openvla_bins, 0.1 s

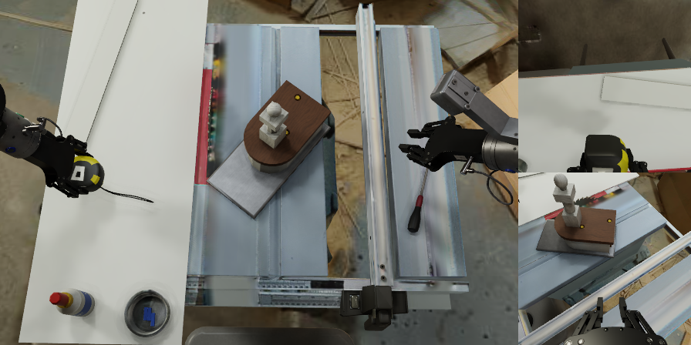R 248 -51 815, -55 -11 83, 56 -78 27, 22. L -308 1 872, 30 34 89, 7 -94 33, 56. Camera 909, 0 -33 -95

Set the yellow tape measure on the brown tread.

128 128 128 128 128 128 80 132 126 127 129 127 125 54
